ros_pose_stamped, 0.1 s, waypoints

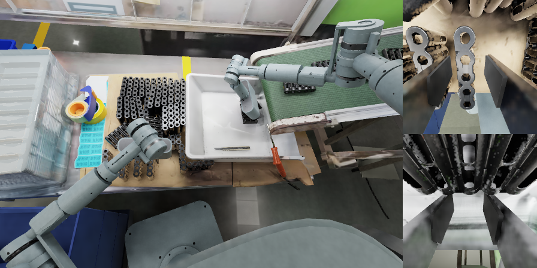R 548 -542 33, -18 -65 -74, 97 -26 -1, 40. L 454 2 60, 4 -1 -100, -29 -96 0, 44. Base. Head -21 67. Camera 215 -20 792, 35 -25 -90, -33 -94 13
right_pose: {position: {x: 0.5482, y: -0.5420, z: 0.0334}, orientation: {x: 0.740, y: 0.568, z: -0.288, w: 0.216}}
right_gripper: {position: 0.0398}
left_pose: {position: {x: 0.4544, y: 0.0016, z: 0.0599}, orientation: {x: 0.989, y: -0.149, z: 0.022, w: 0.003}}
left_gripper: {position: 0.0439}
base: {forward: 0.0000, left: 0.0000, turn_left: 0.000}
head: {pan: -0.359, tilt: 1.169}

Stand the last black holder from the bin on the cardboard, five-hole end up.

right_pose: {position: {x: 0.5600, y: -0.4970, z: 0.0324}, orientation: {x: 0.751, y: 0.578, z: -0.257, w: 0.189}}
right_gripper: {position: 0.0399}
left_pose: {position: {x: 0.4545, y: 0.0010, z: 0.0824}, orientation: {x: 0.989, y: -0.147, z: 0.019, w: 0.004}}
left_gripper: {position: 0.0443}
base: {forward: 0.0000, left: 0.0000, turn_left: 0.001}
head: {pan: -0.356, tilt: 1.165}
